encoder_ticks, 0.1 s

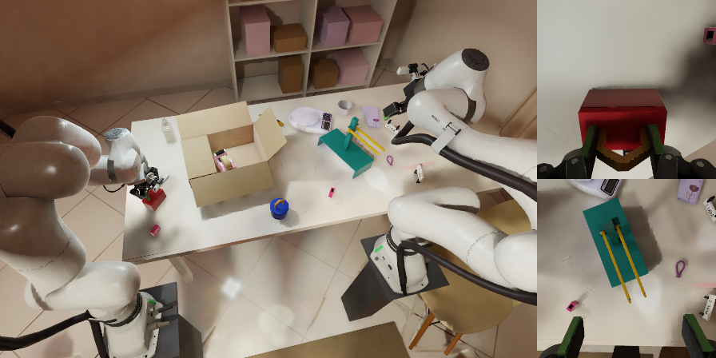R joints -2 -62 -8 -160 -3 125 -6, 346 -529 392, 45 1 -89, 3 -100 0, 85. L joints -10 7 1 -146 -2 152 122, 445 408 77, -2 -1 -100, -80 61 1, 45. Camera -306 84 1084, 57 -13 -81, -23 -97 0
2024,1343,1962,223,2016,3472,1984,85,1932,2129,2058,386,2023,3781,3437,45

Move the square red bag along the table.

2024,1343,1962,223,2016,3472,1984,85,1941,2146,2060,399,2042,3794,3435,5
